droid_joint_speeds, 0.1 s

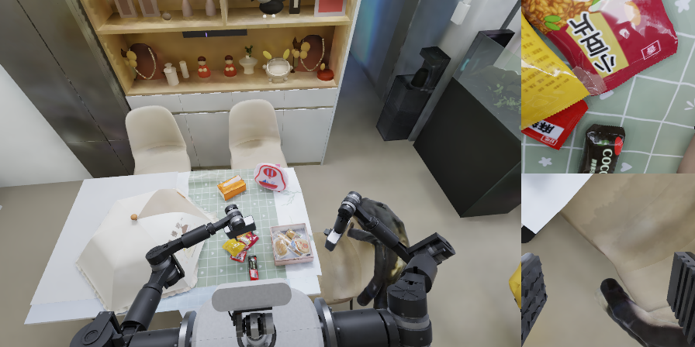R joints -49 47 53 -114 62 116 2, 406 -373 169, -1 -1 -100, 73 -68 0, 55. L joints 26 95 -15 -69 -59 88 -83, 522 44 103, 6 -13 -99, 23 -96 14, 80. Camera -103 -16 1342, 64 -4 -77, -9 -100 -2

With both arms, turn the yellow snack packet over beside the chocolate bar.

[0.00, 0.00, 0.00, 0.00, 0.00, 0.00, 0.00, 0.30, 0.07, -0.09, -0.15, 0.02, 0.08, 0.30, -0.81, 0.00]
